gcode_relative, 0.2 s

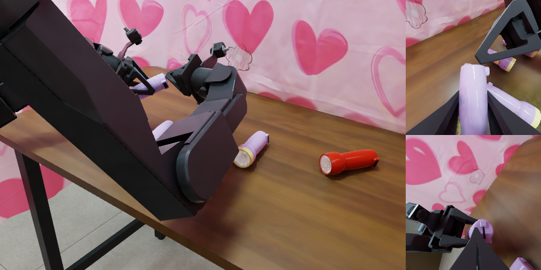R 477 -38 142, 5 99 -11, 54 -12 -83, 0. L 448 6 111, 64 -53 -55, -65 -76 -2, 35. Camera -177 -638 469, 69 54 -48, 61 -79 0

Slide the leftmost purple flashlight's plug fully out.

T1 G91 G1 X2.8 Y-4.7 Z0.4 A-0.4 B0.1 C-0.1 S0.0
T2 G91 G1 X0.5 Y0.4 Z0.4 A0.0 B0.0 C0.0 S0.0
